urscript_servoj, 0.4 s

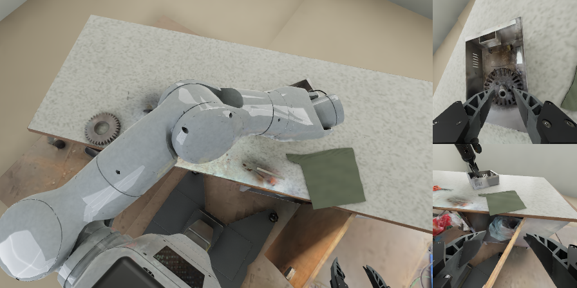R joints -131 -74 149 -123 9 27 71, 260 -400 104, 74 32 -59, 42 -91 3, 79. L joints 163 107 -120 -51 -150 45 22, 586 -28 86, 41 13 -90, -54 -76 -36, 36. Camera 181 9 757, 23 17 -96, 58 -82 -1
servoj([-2.2815, -1.2993, 2.6029, -2.1466, 0.1516, 0.4761, 1.2384]) # right
rq_move(0) # right
servoj([2.8398, 1.8679, -2.0953, -0.8840, -2.6222, 0.7851, 0.3827]) # left
rq_move(139) # left

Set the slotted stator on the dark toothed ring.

servoj([2.9071, 1.8640, -2.0684, -0.8355, -2.5813, 0.7649, 0.3548]) # left
rq_move(140) # left
